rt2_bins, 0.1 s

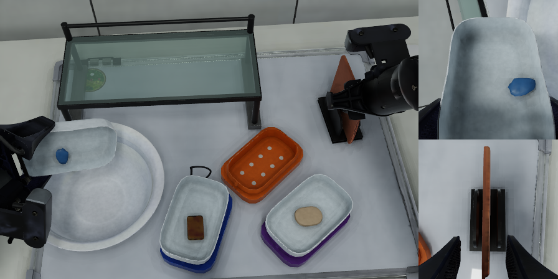R 432 -235 119, 48 6 -87, 11 -99 -1, 36. L 343 219 162, 82 -43 -38, -31 23 -92, 77. Camera 2 7 729, 52 -2 -85, -5 -100 -1

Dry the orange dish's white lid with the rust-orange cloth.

0 129 128 126 128 128 128 163 126 126 131 145 114 116 87
